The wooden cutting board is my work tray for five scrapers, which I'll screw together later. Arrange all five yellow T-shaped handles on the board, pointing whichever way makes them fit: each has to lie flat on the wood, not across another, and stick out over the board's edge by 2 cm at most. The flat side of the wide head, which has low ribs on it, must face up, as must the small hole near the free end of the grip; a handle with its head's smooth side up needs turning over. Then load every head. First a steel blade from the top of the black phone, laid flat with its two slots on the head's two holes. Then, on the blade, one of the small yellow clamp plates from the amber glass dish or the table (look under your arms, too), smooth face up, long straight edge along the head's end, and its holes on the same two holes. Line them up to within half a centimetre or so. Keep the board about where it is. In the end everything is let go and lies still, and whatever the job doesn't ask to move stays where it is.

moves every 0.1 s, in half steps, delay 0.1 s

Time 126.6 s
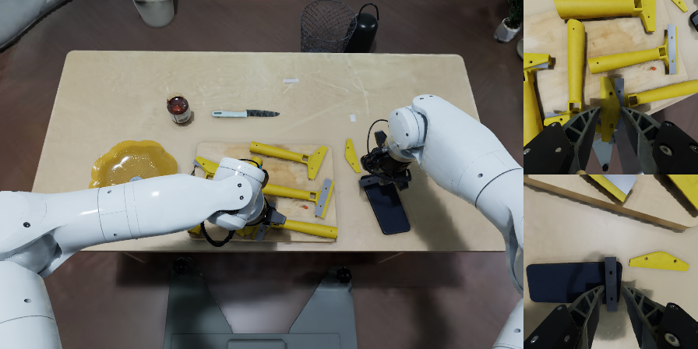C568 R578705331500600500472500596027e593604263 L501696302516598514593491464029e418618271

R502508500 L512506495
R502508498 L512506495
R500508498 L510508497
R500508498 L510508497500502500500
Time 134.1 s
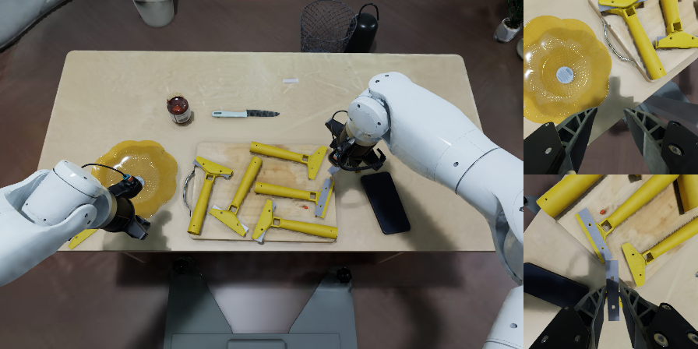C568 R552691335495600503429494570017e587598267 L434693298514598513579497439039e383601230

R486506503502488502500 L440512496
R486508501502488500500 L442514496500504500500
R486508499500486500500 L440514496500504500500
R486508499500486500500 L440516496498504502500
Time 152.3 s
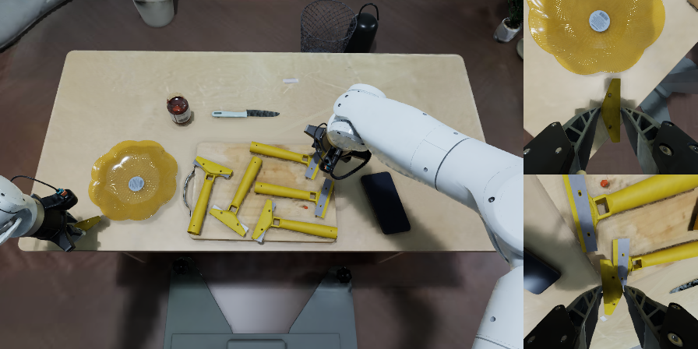C568 R545695343499598520410490542029e580592271 L398701295513598512568500427029e381599219

R481508491
R481510491
R483510491
R481510489
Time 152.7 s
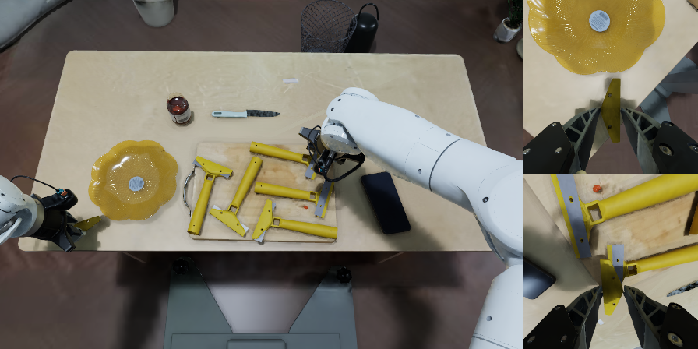C568 R541696342499598520410490542029e579592271 L398701295513598512568500427029e381599219

R483512491
R485514491
R491514493
R496514496
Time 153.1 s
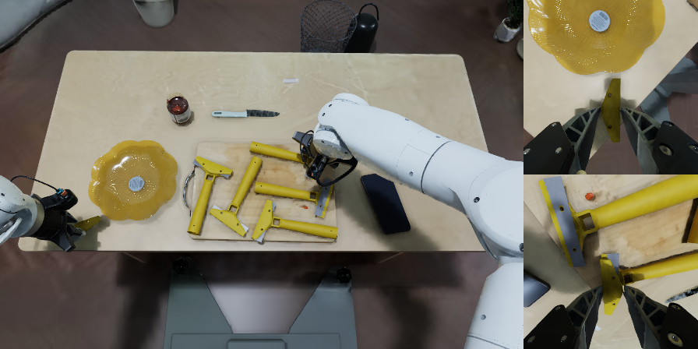C568 R538699340499598520410490542029e577593272 L398701295513598512568500427029e381599219

R498514498
R502512500
R502506500500498498514
R504502500500498498509
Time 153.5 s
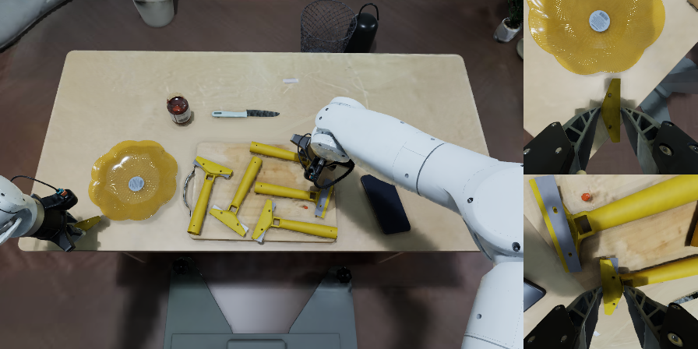C568 R538701340498598520410490541029e577595272 L398701295513598512568500427029e381599219

hold
R504502500
hold
hold
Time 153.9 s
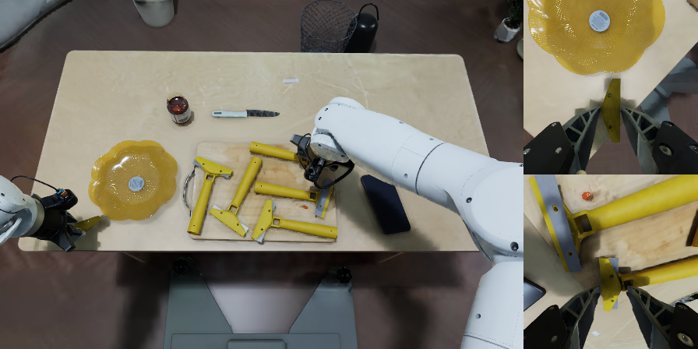C568 R538701340499598520409491541039e576595273 L398701295513598512568500427029e381599219

hold
R500490500
R500480500
R500458500
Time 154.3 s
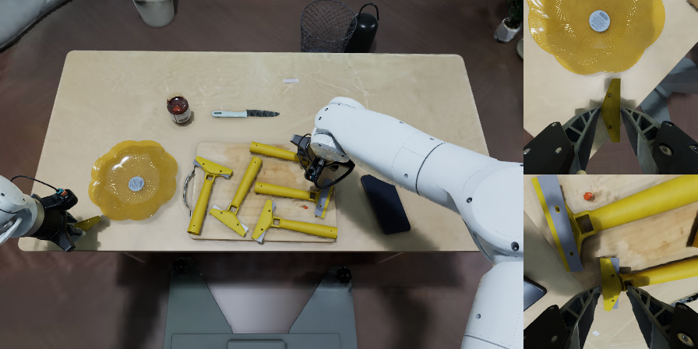C568 R538700340499598520409491541039e577594272 L398701295513598512568500427029e381599219

R498442502
R496458504
R498484504
hold
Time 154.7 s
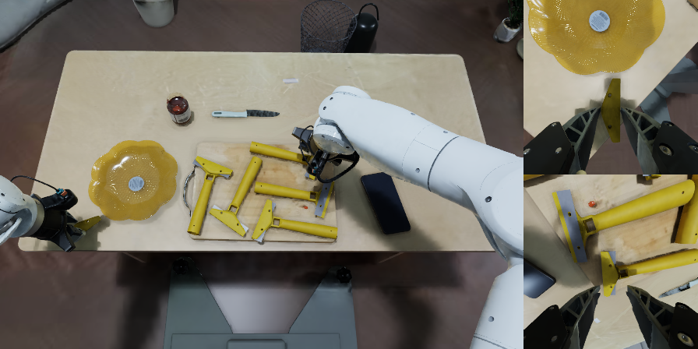C568 R538693340499598520409491541039e578590271 L398701295513598512568500427029e381599219

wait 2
R502494498 L504476500
R506488496 L508452501500498500500
R510484495 L527450510502496500500
R514486495 L543460511502496500500
